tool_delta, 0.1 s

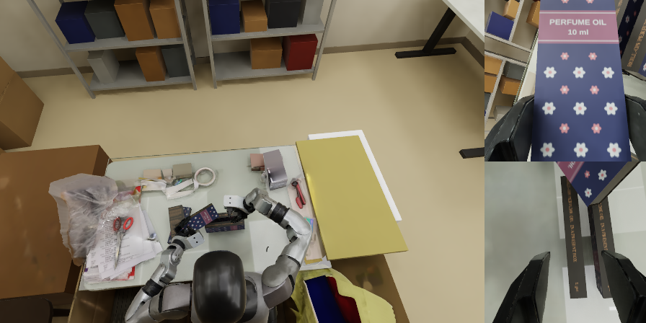R -56 987 379, -57 82 -8, -2 8 100, 40. L -210 1007 354, 29 47 84, 38 75 -55, 61. Camera 1124, -1 84 54, 100 2 0

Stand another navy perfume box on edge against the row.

R510499490500499494501 L509504502508510520486
